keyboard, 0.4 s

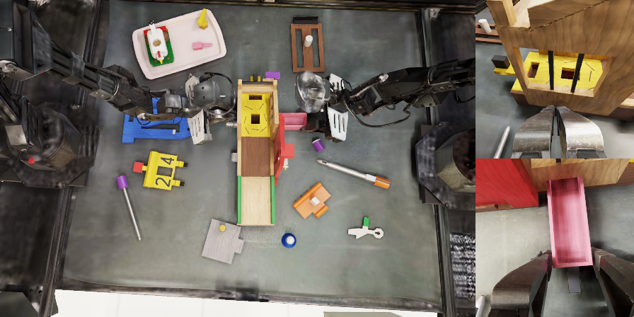R 153 844 311, -62 78 -1, 6 6 100, 33. L -16 838 324, 82 57 12, 14 0 -99, 0. Camera 863, 0 97 25, 100 0 0

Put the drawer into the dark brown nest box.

R> a9 s1 x4
